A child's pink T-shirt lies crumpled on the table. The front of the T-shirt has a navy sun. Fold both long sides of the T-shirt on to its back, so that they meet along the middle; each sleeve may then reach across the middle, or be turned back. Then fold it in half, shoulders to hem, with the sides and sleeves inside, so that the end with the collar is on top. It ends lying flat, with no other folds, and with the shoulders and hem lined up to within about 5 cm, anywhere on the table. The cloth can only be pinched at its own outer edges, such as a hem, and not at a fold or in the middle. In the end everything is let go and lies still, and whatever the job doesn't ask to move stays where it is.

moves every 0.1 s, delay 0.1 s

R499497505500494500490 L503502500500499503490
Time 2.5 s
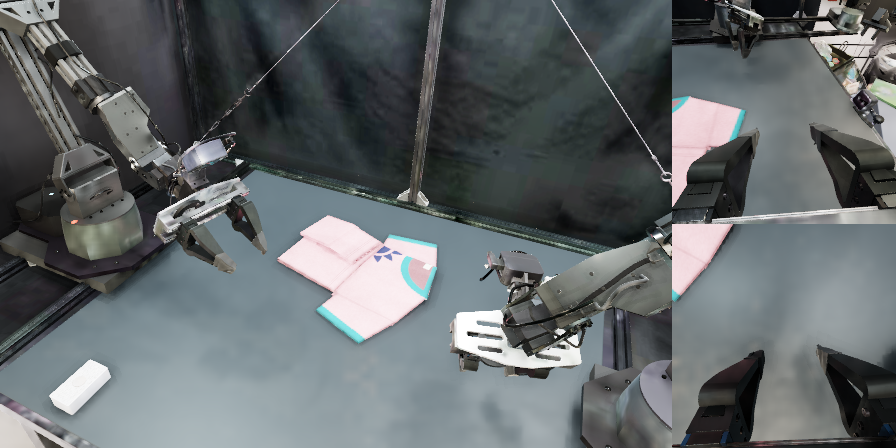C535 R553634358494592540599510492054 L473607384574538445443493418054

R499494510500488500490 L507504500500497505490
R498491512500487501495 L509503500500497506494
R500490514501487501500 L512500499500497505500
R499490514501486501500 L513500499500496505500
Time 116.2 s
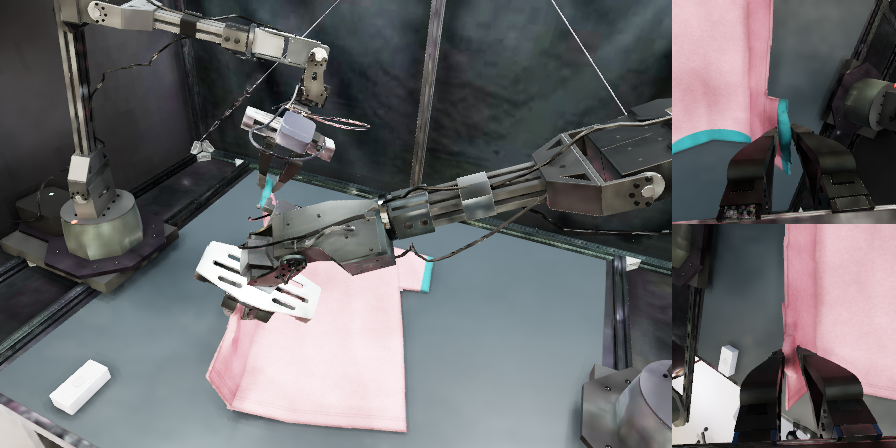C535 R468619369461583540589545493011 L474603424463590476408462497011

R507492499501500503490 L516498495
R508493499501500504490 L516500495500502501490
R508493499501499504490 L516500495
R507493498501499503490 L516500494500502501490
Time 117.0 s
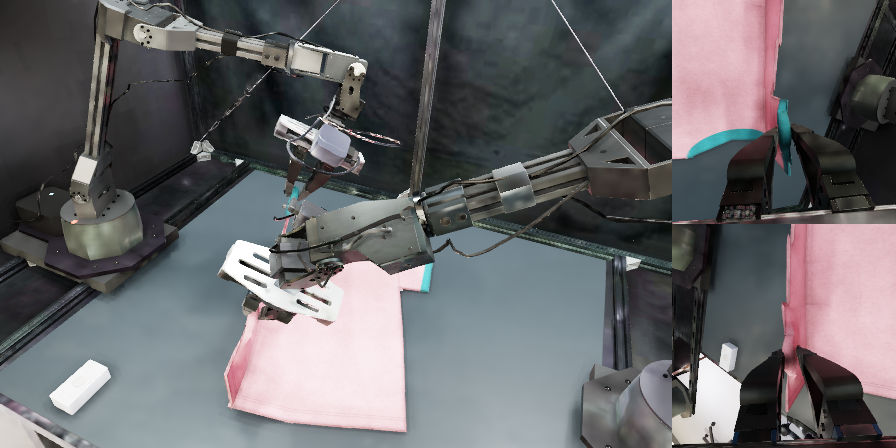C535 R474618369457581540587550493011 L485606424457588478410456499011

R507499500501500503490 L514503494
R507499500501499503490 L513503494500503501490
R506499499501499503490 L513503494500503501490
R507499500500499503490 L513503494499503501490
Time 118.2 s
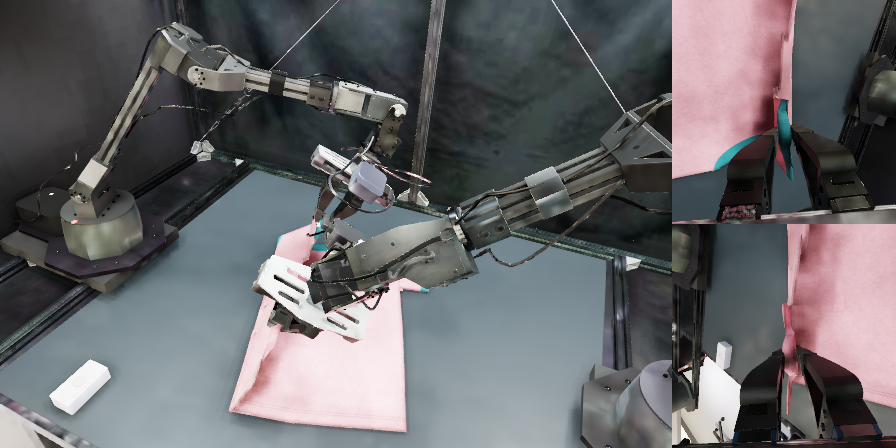C535 R481623368450577540582556493011 L496619423449584479414448502011

R502502500 L506499494499504499490
R501502501501499502490 L505498494499503499490
R501503501 L505498494499503499490
R501503501501500502490 L506499493499503499490
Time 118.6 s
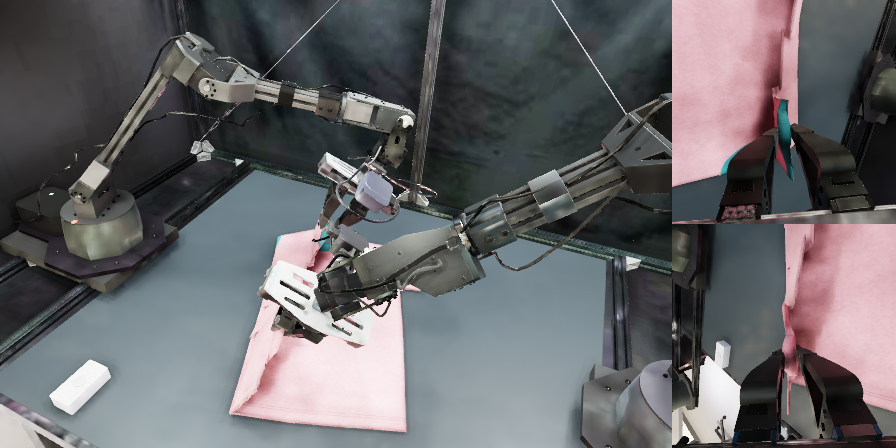C535 R482625367449576540581558494011 L498623423447582480416446503011

R501503501 L506499494498503499490
R501503500 L505498494498503498490
R501504501 L504497493499503498490
R501504501501499501490 L505496494499502498490
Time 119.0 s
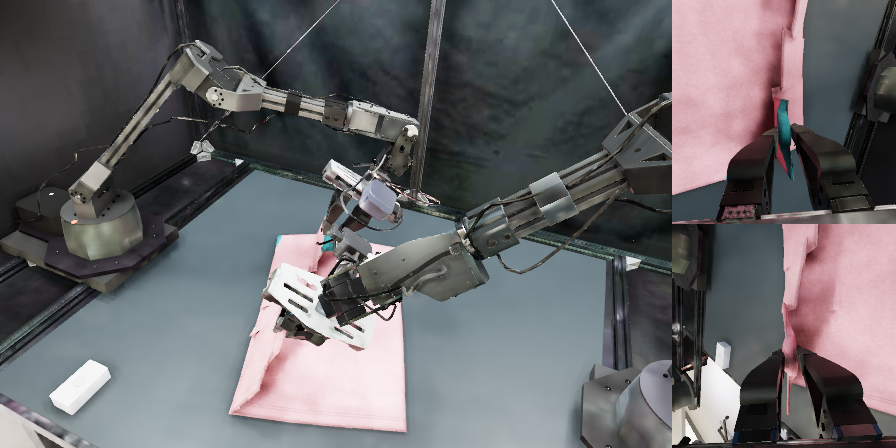C535 R483625368448575540580559494011 L499626423445581480417445504011

R501505501 L505495494499502498490
R501505500 L504495494
R501504501 L504494494499502499490
R501504501 L504494494499502498490
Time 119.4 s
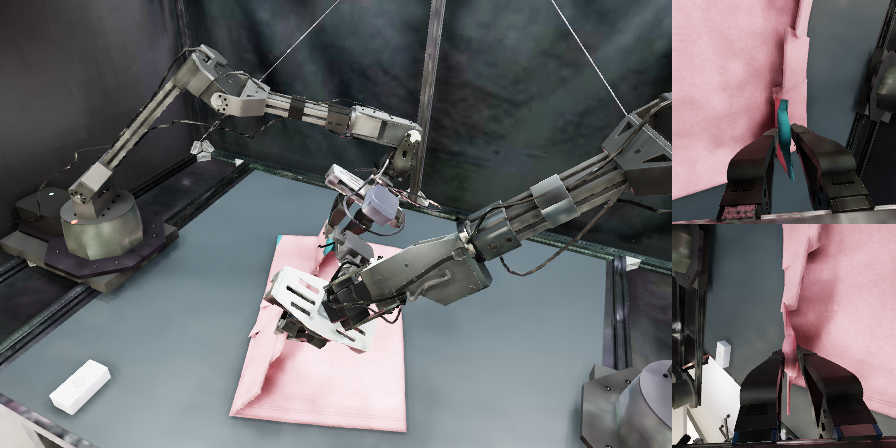C535 R483626367446574540579561494011 L500627423445581480417444504011

R501505501 L503493494498502498490
R501506501500500500490 L504493494499502498490
R501505500 L504493494499502498490
R501506500 L504493494499502498490
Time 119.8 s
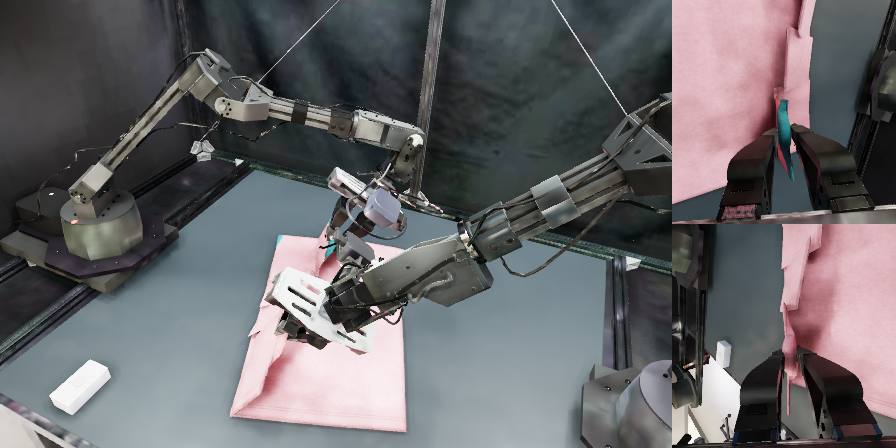C535 R483627367446574540579561494011 L501629423444581480417444504011

R501506501 L503493494499502498490
R501506501 L503493494498502498490
R502507501 L504493494498503498490
R502508501500500500490 L504492494499503498490
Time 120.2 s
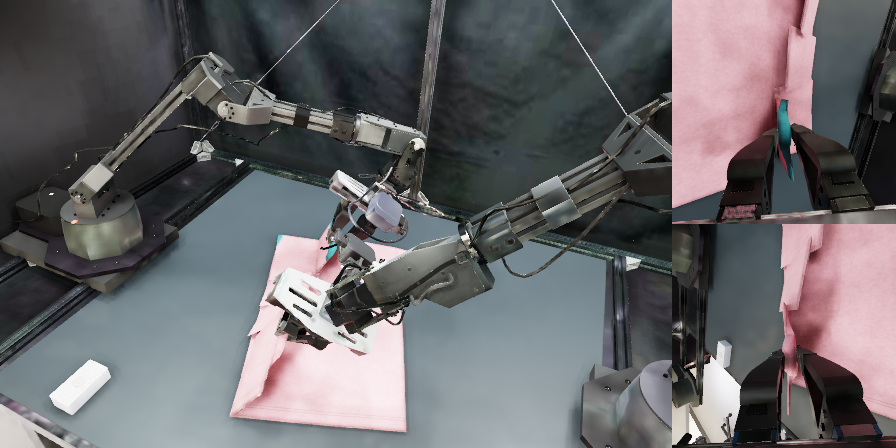C535 R483627367445573540578562494011 L501630423443580480418443505011

R501508501 L504492495499502498490
R502507501 L503492494499502498490
R501507500 L503491494499502498490
R502507500 L502490494499502498490
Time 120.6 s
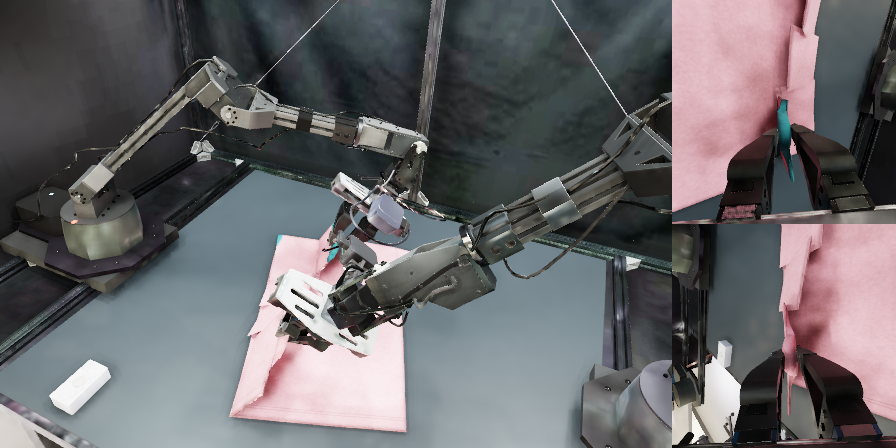C535 R483627367444573540578563494011 L502631423443580480418443505011

R501507501 L502489494499502497490
R501505501 L502489494499502497490
R500502500 L502489494499502497490
L502489495499502497490
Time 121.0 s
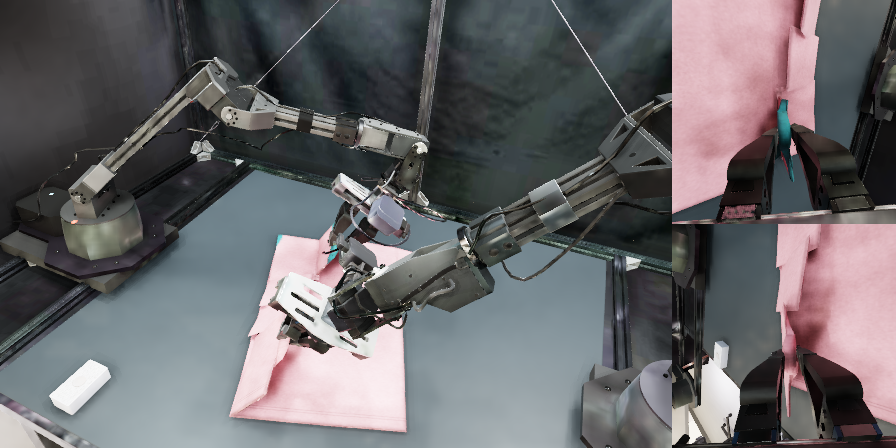C535 R483629367445573540578562494011 L502631422443580481418442506011

L502490497
L502491499
L502493500
L500496500
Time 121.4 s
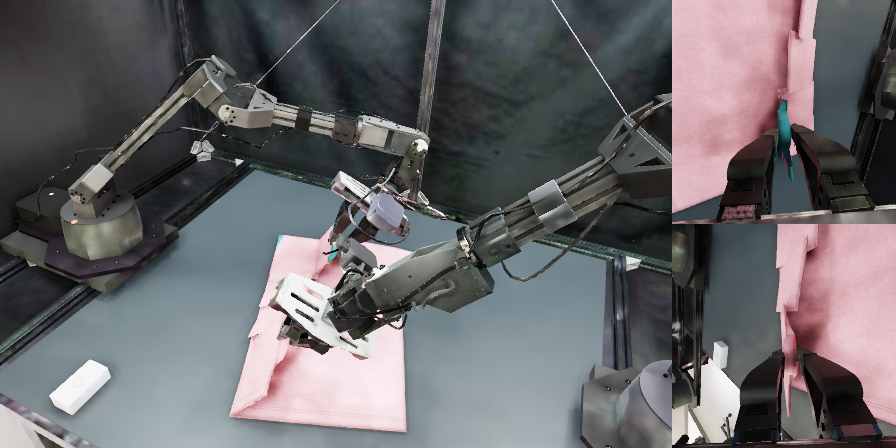C535 R484629367445573540578562494011 L502630421444580481418444507011

L500498500
hold
hold
hold
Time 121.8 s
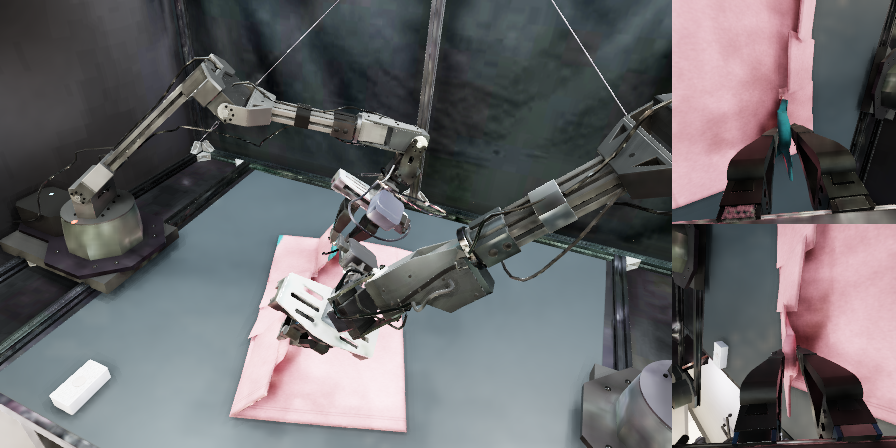C535 R484629367445573540578562494011 L503629421444581481417445507011

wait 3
R500502500500500500527 L500503500500500500527
R500504500500500500528 L500504500500500500527
R501501499500500500520 L502502500500500500521
R503498497 L502499501
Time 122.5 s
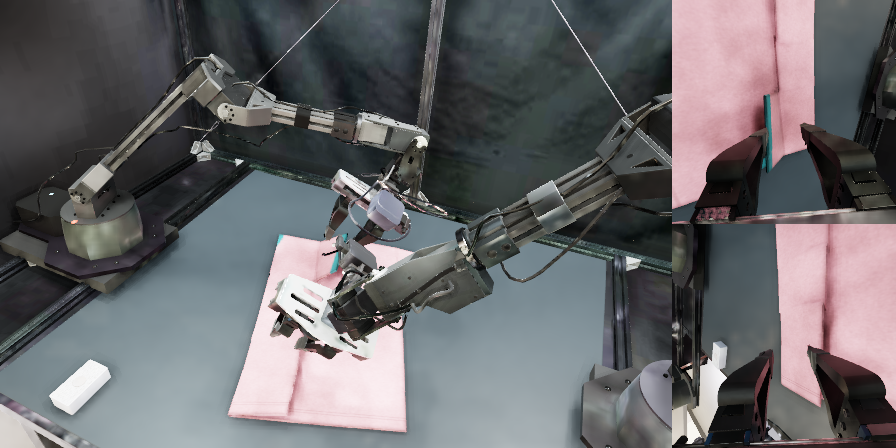C535 R484630368445573540579562494036 L503629421445581481417445507035

R513490494502501496500 L512490503499500497496
R522483490503501492500 L522485504497501493495
R522484489504501491500 L524493504496501491500
R519491490503501492500 L520505503496501492500
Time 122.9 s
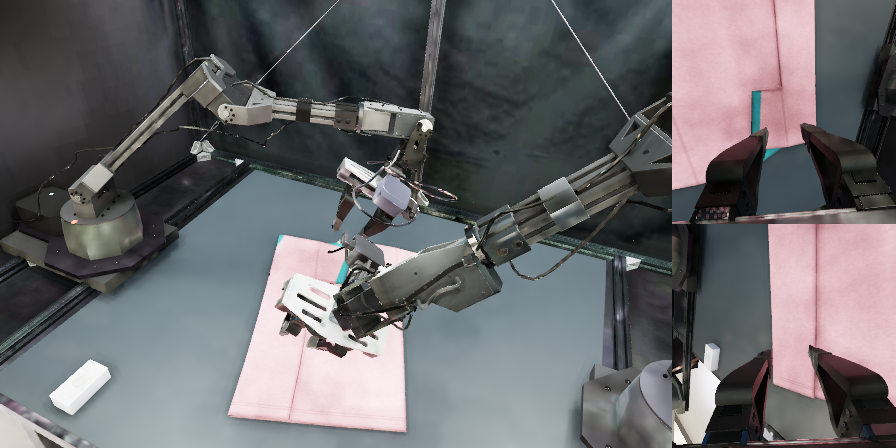C535 R488628367451576543583556495037 L508623421450585480413451510034

R518497493503501491500 L518513504497500493500
R517498494503501492500 L517514504497500493500
R517499495503501492500 L518514504497500492500
R516499495503500492500 L518515504497500492500
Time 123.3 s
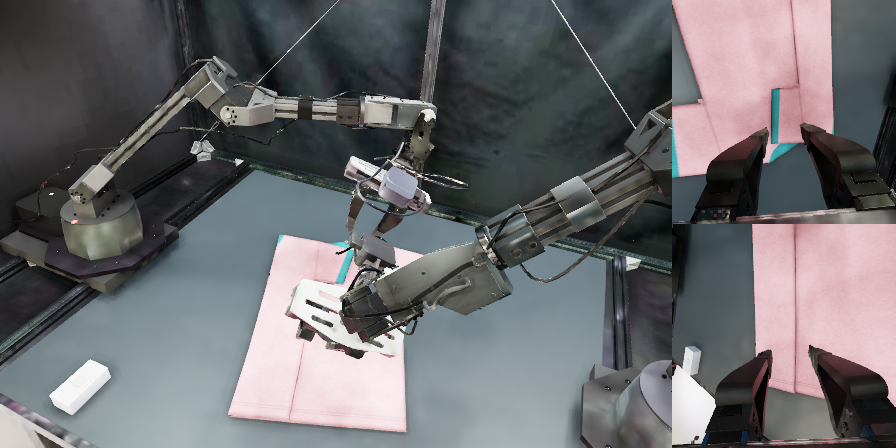C535 R495628365461579547589546496037 L514623420460589477409462514033

R517499495503500491500 L518515504497500492500
R516499495503500492500 L518515504496500493500
R516501496504501492500 L518514504496499492500
R516501495504501492500 L518515504496499492500
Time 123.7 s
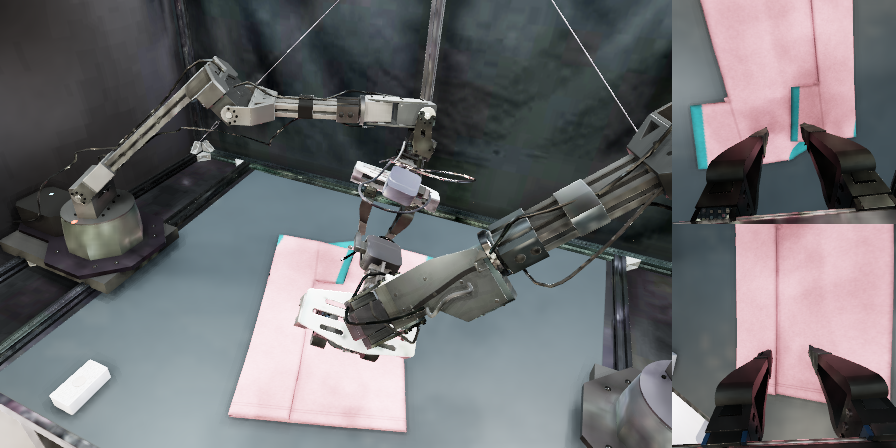C535 R500629365471581550593536496037 L520624420470592474405474518033

R517502495504500491500 L517516504497499492500
R517504496503500490500 L515515504497500493500
R517506496503500490500 L515515504497500493500
R518507496504501490500 L515514504496500493500
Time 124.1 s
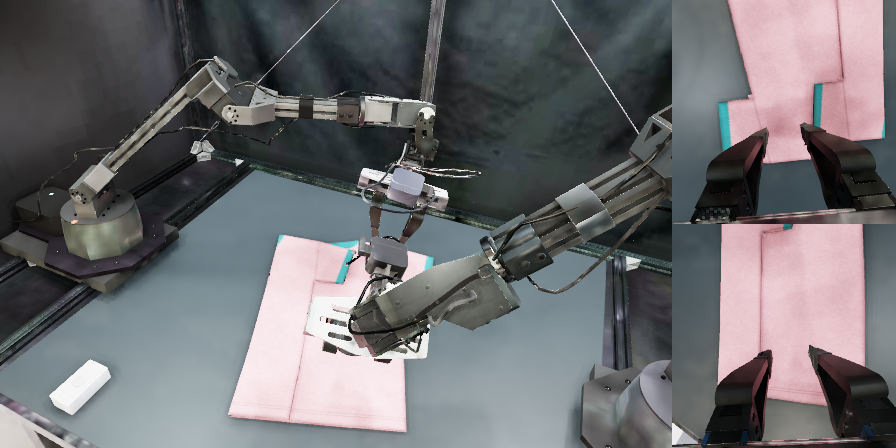C535 R506630365480581554596526497037 L526627420481594471403486521033

R518507496504501490500 L515514504496499493500
R518507496504500490500 L515514504496499493500
R512505497502500493500 L510512505498499496500
R511505496502500493500 L509512505498498496500
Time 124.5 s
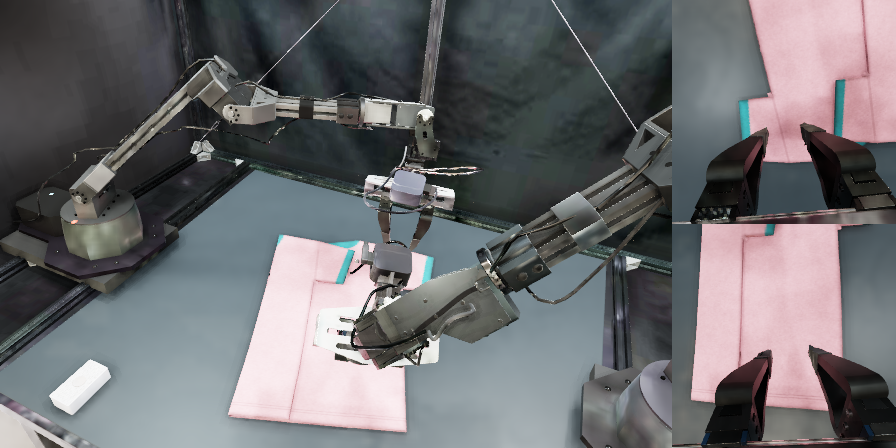C535 R511631364489581558599516496037 L532628419490594467403497523033

R512505496502500493500 L509512504498499496500
R512505496502500493500 L511512505497499495500
R511504497503500494500 L510510505497499496500
R511504497503500494500 L509510505498498496500
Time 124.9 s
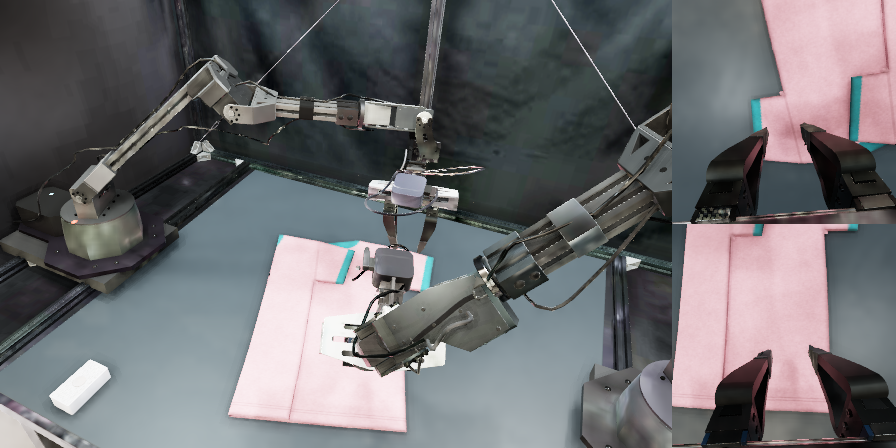C535 R514633364496580560600508496037 L535630419496594465403505524033

R511504497502500494500 L508512504498498497500
R509504497502500495500 L507511504498498498500
R508504497502500496500 L506510504498498498500
R508503497502499496500 L505511505498498498500
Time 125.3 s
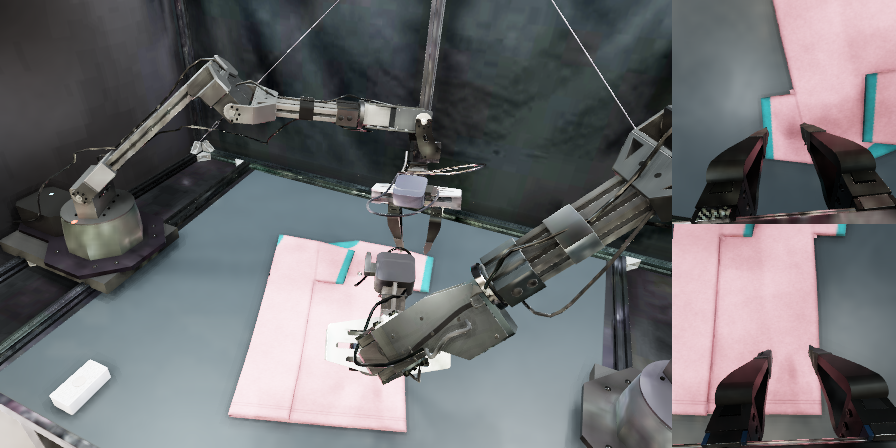C535 R517633364501579562600503495037 L538630418501593463404511525033

R508503498502500496500 L505511506498498499500
R507503498501500496500 L505510507499498499500
R507503498501500496500 L505510506499498499500
R506502498501499496500 L505510505499498499500
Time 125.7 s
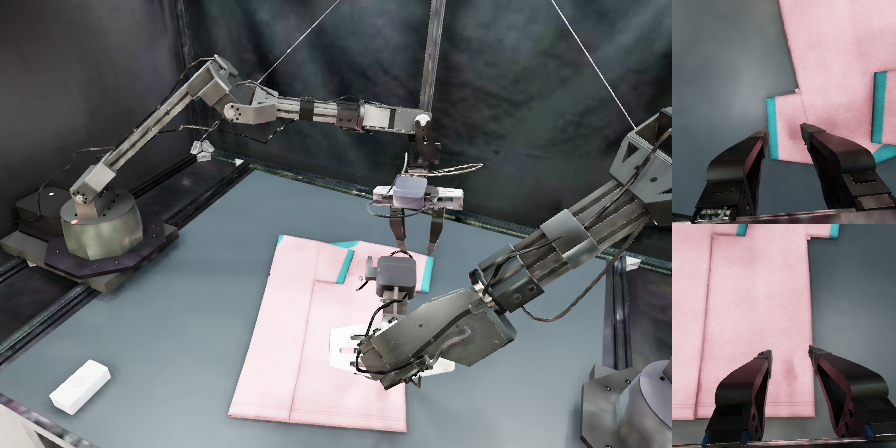C535 R519634364504578563600499495037 L540631418504592462404515525033

R506502497502499497500 L504511505498498499500
R505502497502500497500 L503512506
R506502497501500497500 L503512506499498500500
R506502498 L503512506499498500500
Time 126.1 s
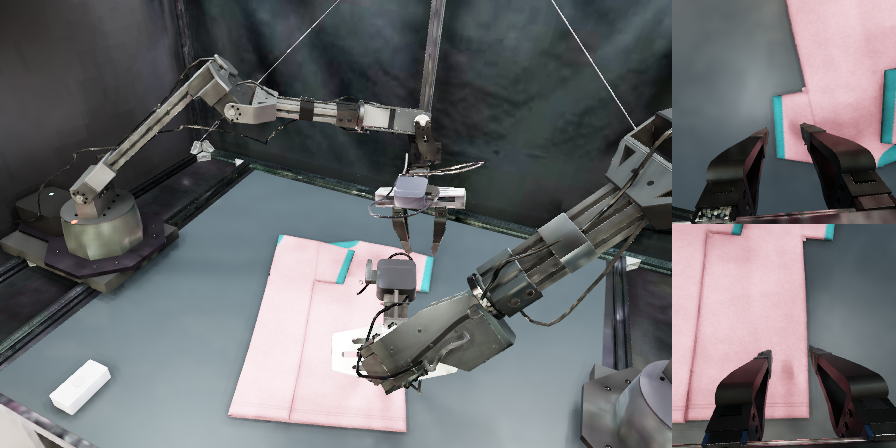C535 R521635363507577564600495495037 L542631418507592461405518525033

R505502498501500498500 L504512505499498500500
R506502498502500497500 L503513505498498500500
R506502498502500497500 L503513505
R506503498502500497500 L503514505499498500500
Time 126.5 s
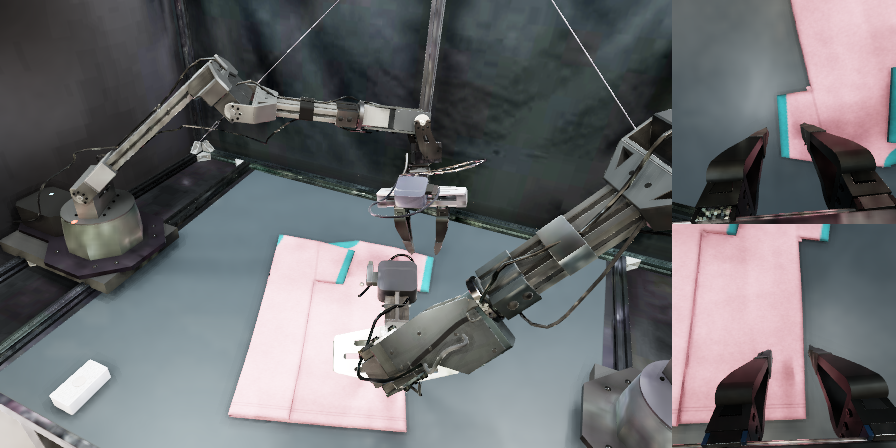C535 R522635363509576564600493494037 L543631418510591460406521526033

R506502498501500497500 L503515505499498500500
R505502498 L501514505
R503501498 L500513506499498502500
R503501498 L499513506499498502500
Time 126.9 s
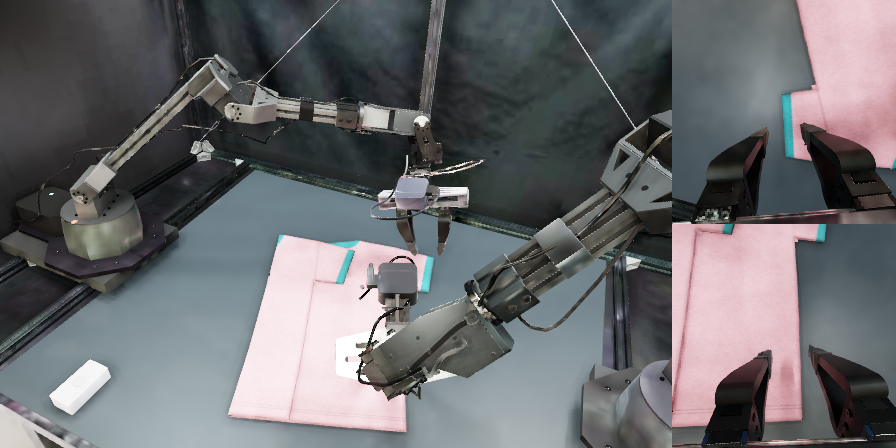C535 R523635363511576565599491494037 L544631418512591459406524526033

R503501498 L499512506499498502500
R502501498 L499513505499497503500
R502501499 L499512506499497503500
R502501499 L499511504
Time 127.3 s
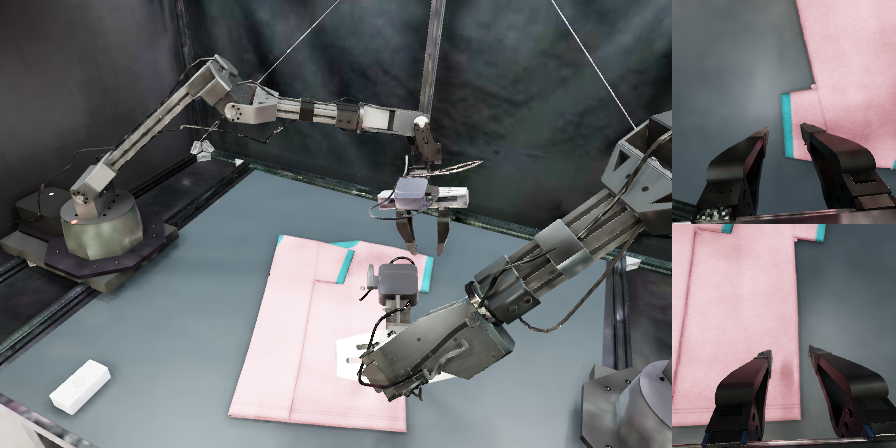C535 R523636363511575565599490494037 L544632418511590459406524526033

L500506503
L500504501
hold
hold
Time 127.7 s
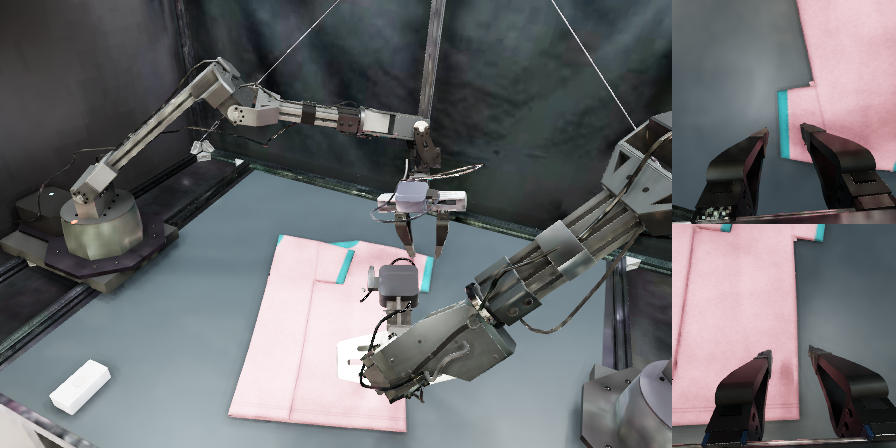C535 R524636363511575565599490495037 L544634420511590459405522524033

hold
hold
R504500500 L502499499
R507501501501502500500 L504501497
R508502502501503501500 L505501495
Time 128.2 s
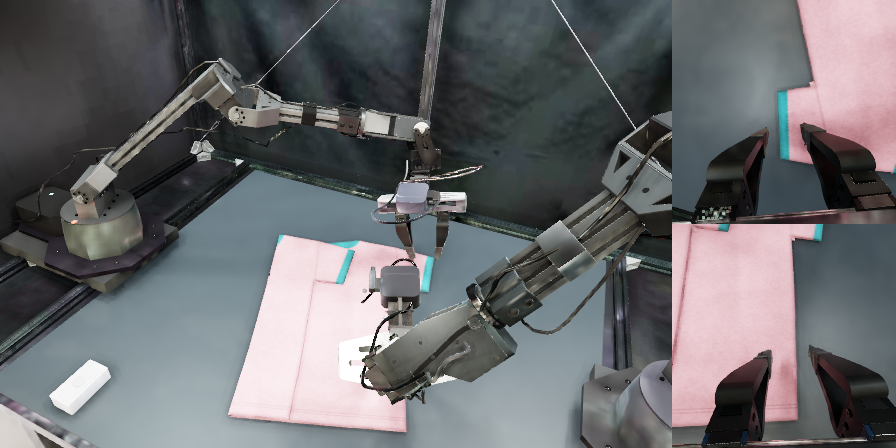C535 R525636363512575565599489494037 L544635420510590459405522523033

R507501503 L505501495
R505504504 L503505494
R502506504 L502506493
R501507505 L502507494
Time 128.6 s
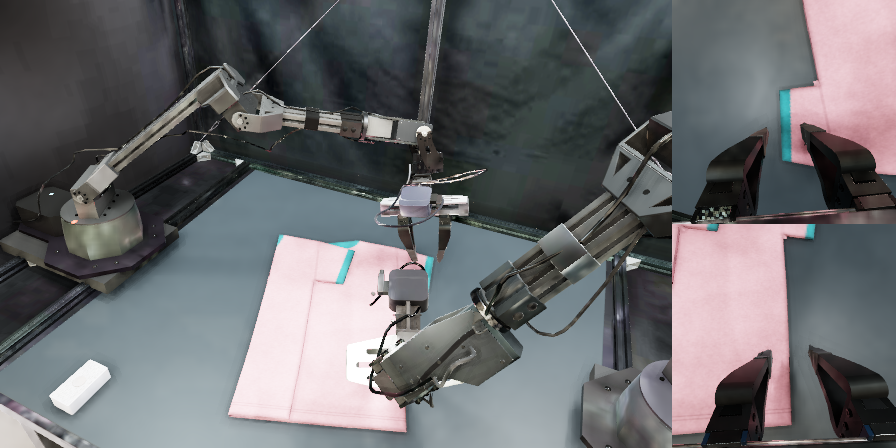C535 R527638363513575565599490492037 L545637420510590459405521523033

R502509505 L502508493
R502509506 L500509492
R501509506 L500507492
R501508506 L500508492
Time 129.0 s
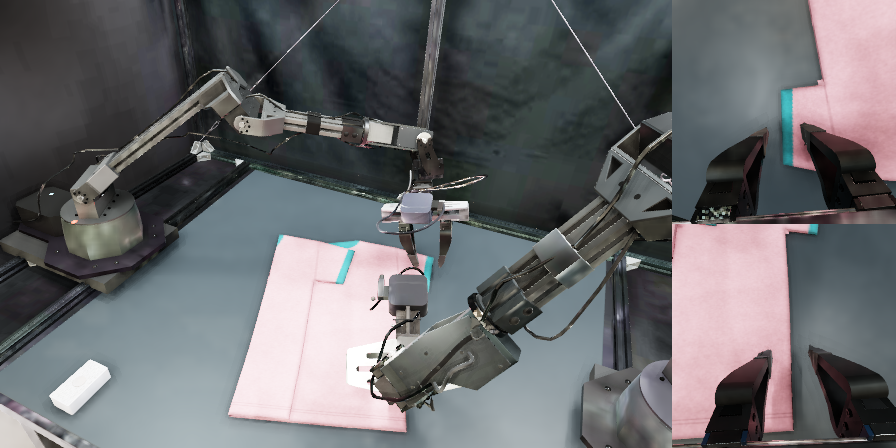C535 R527640364512575566599491493037 L546639419511590459405522522033

R502508506 L498509492
R502507506 L498508492
R502508506 L498508492
R502508506 L498509493
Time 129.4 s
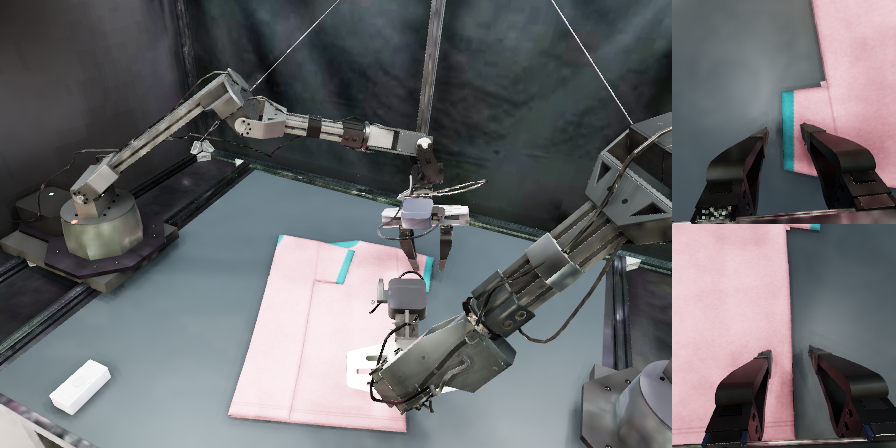C535 R527643365512575566599491493037 L546641419512590459405522522033

R502508506 L498509492
R502507505 L498510491
R502508504 L498509492
R502509503 L498510492
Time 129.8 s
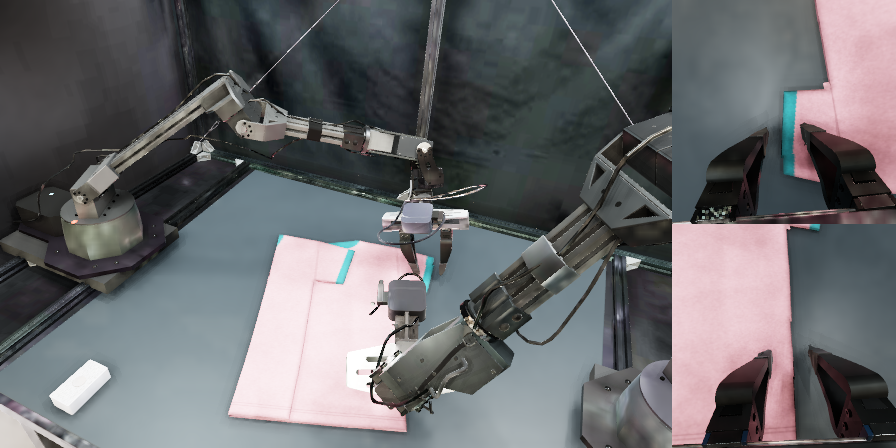C535 R527644366512574566599491492037 L547643418512590459405523521033

R503509503 L497511493
R502507502498501499488 L496511492501502501491
R502507502498501499488 L496510494501502501491
R504507501498502499493 L495511494501503501495
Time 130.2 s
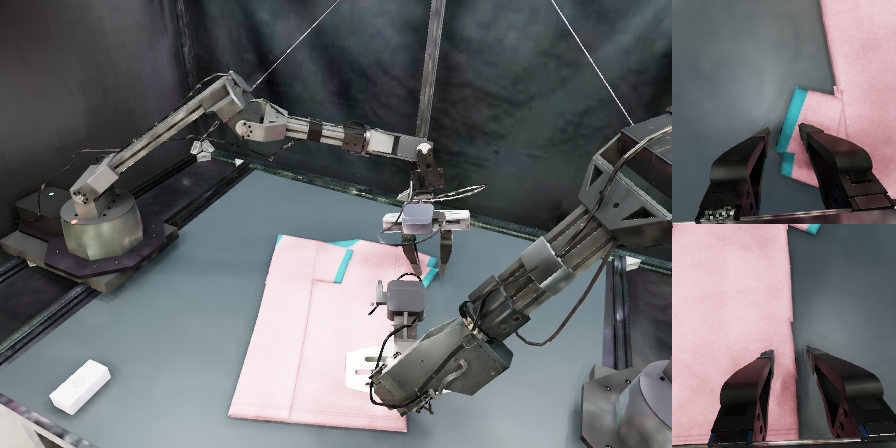C535 R526644366510573567599492493029 L547643418513590458405523521028

R506507500498502498500 L495509494
R506507500498502498500 L496509495
R506507500498502498500 L496509495
R506506499498502498494 L495507496501502501494
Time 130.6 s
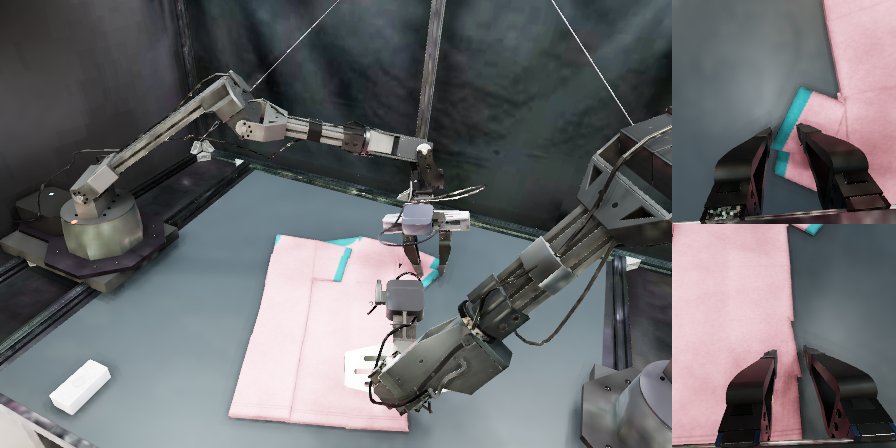C535 R526644366510573567599492494026 L547643418513590458405524521025

R506506499498502498494 L494507496501502502494
R506506499498503498500 L495507496501502501495
R506507499498503498500 L495506497501502501500
R505506500498503498500 L495507497501502502500
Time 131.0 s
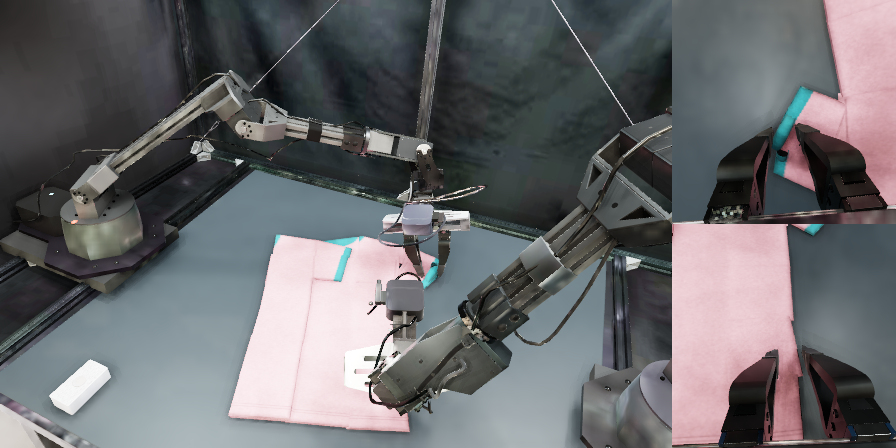C535 R526644366510573567599492493023 L547643418514590458405524521022

R506506500498502498500 L494507496501503502500
R506506499498502498493 L495505498501502502490
R506506499498502499493 L495504498501502501490
R506506499498502498494 L495504498501502501494
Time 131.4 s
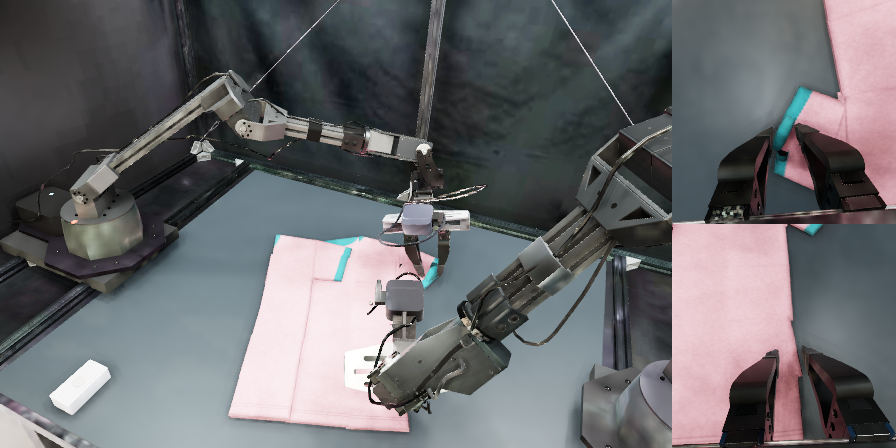C535 R526644366511573567599492493021 L547643418513590458405524521021

R504506499498501499495 L495505496501502502500
R504505500 L496504496501502501495
R504506500498502499500 L495505496501502502495
R504505499498501499481 L495503497501502501480
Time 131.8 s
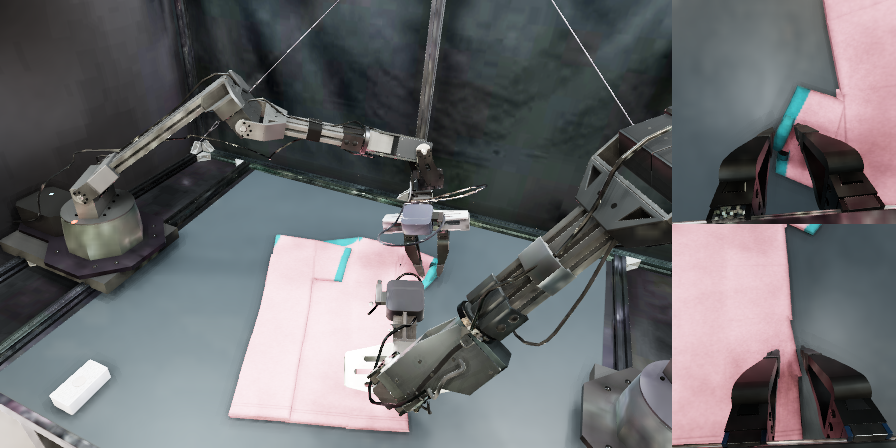C535 R526644366511573567599492493020 L547643418513590458405524521020

R504505499 L495504497501503501490
R502506499498501499488 L495504497501502502490
R502505500498501499488 L495503497
R502505500498501499488 L495503497
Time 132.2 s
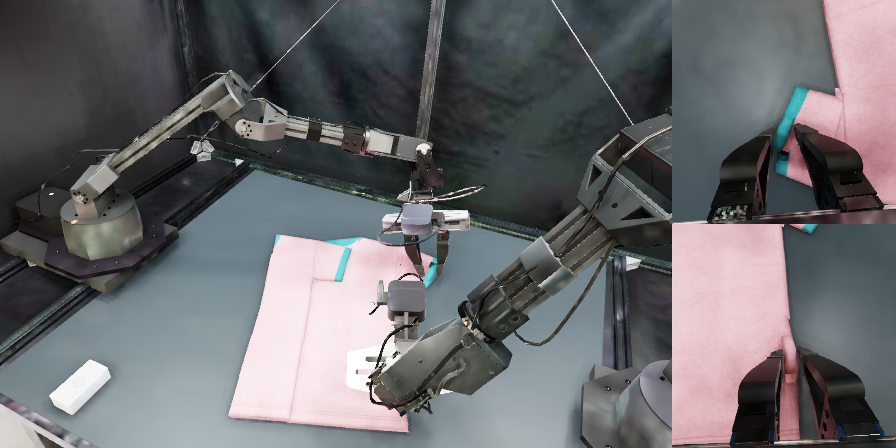C535 R527644366512574567599491492013 L547643418513590458405524521019

R502505500 L496503496
R502505500 L496503495
R502505499 L496503497
R502504499 L497503497
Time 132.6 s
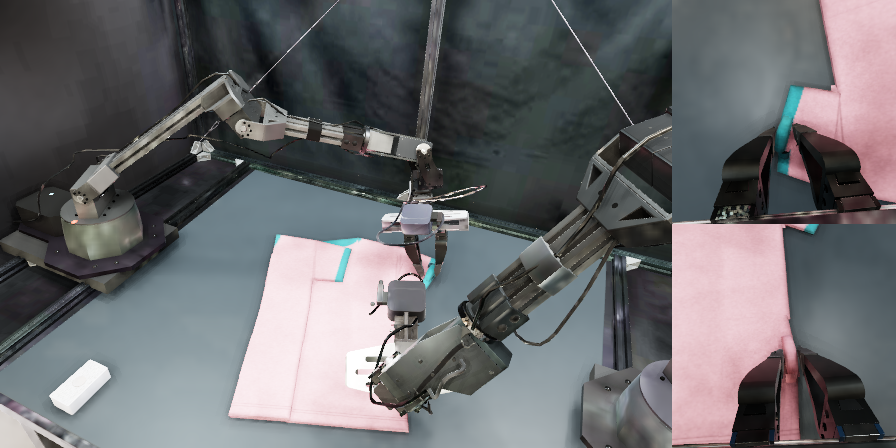C535 R527644366512574567599491492013 L547644418512590458405523522016

R500500500500500500490 L500500500500500500485
L500500500500500500486
L500499500500500500487
L500500500500500500488
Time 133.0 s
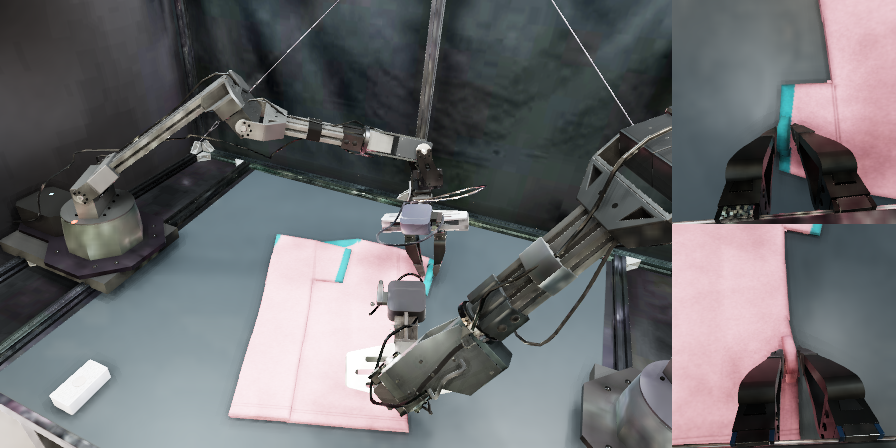C535 R527644366512574567599491492013 L547644418512590459405523522013

hold
hold
hold
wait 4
R499487500498501496490 L495479500502500497490
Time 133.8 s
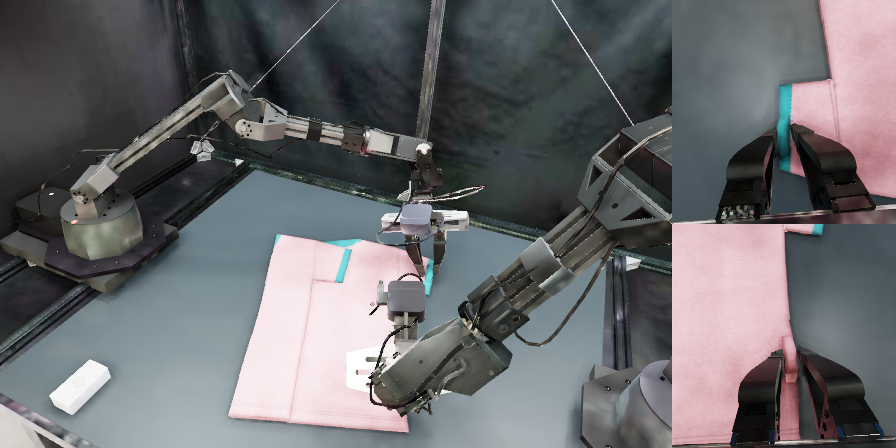C535 R527644366512574567599491492013 L547644418512590459405523522012

R497474500496501492490 L491458500503501495490
R493464501497502491490 L487441499504501492490
R490461502498502493490 L487429498504500489490
R487462502499502493490 L481431498504499488490
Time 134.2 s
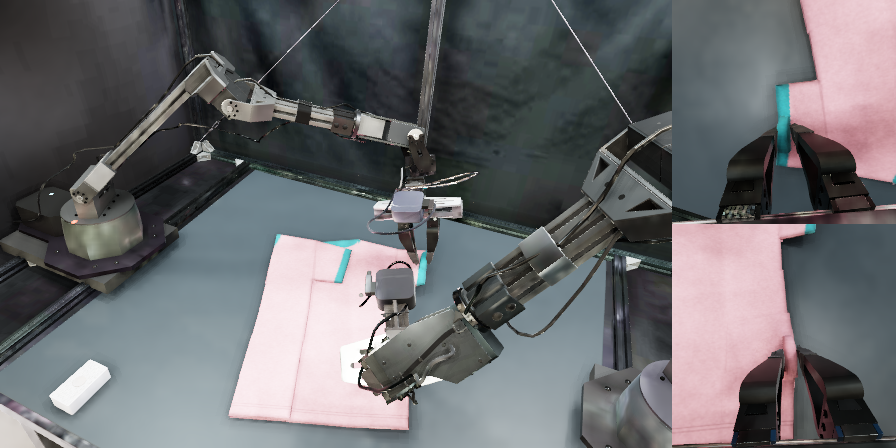C535 R527637365520573565598479493012 L542634419515591462406525523012

R484462502499501493490 L474435499504498489490
R485471503500501496490 L478451500503498491490
R488480503500502498490 L483466501502499494490
R489487503499501499490 L487478502501499496490
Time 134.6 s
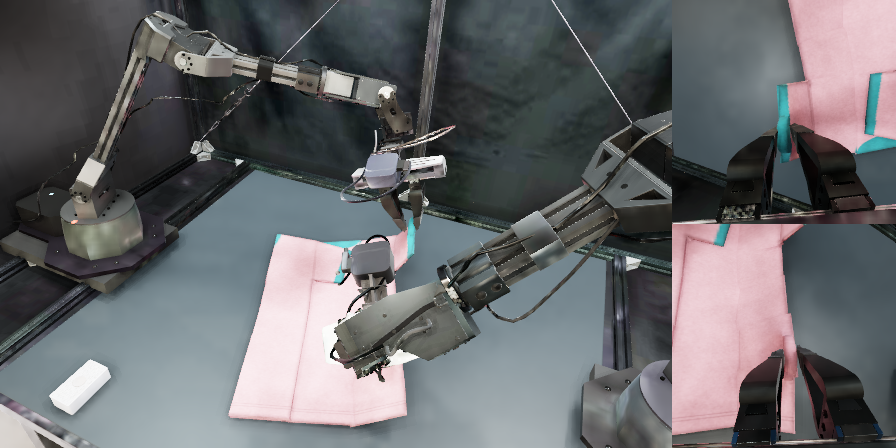C535 R523627365527571565595470493012 L535617418525591466408533523012

R490489503499501499490 L488479501501499496490
R491490504500501498490 L488479501500499495490
R491490504 L488478500500499495490
R491490503499501499490 L489480500501499496490
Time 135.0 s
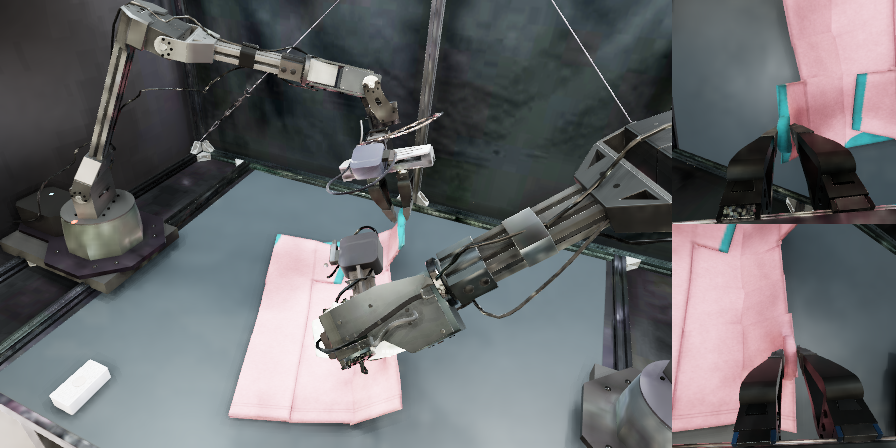C535 R521624366530570565594467493012 L530613419527590467409535522012

R489490503499500499490 L488481500501499496490
R490490504499501498490 L486483501501499496490
R489491504 L486483501500499496490
R489491504500501499490 L486484501500499496490
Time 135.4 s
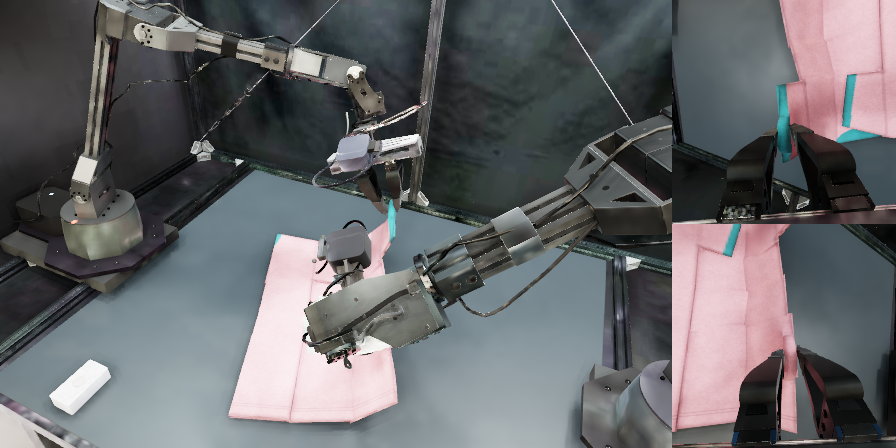C535 R518622366532569565593463493012 L526609419530590468410538521012

R489491504500500499490 L485484500501499496490
R489491503500500498490 L485484500501498496490
R489491504 L486485500500498496490
R488491504500501499490 L486488501500499496490
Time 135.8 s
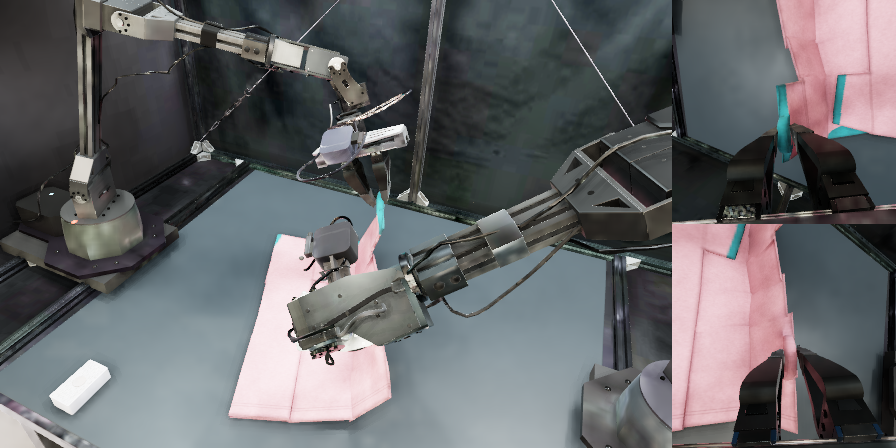C535 R516620366534568565591460494012 L521605420534589470411540520011

R487491504500501499490 L485491502500499497490
R487491504500501498490 L484492502500499497490
R488491504 L483493502500498497490
R488492505499500499490 L483493502500498496490
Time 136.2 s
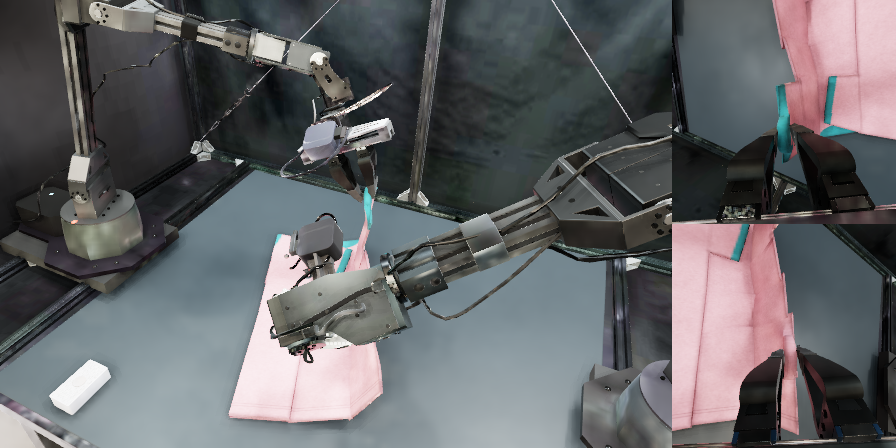C535 R513619366537567565590456493012 L515603420536588470411542519011

R487492505499500499490 L483494501500499496490
R488492505 L485494501500499497490
R488493505500501499490 L486498501500498497490
R487494505 L486501501500498497490
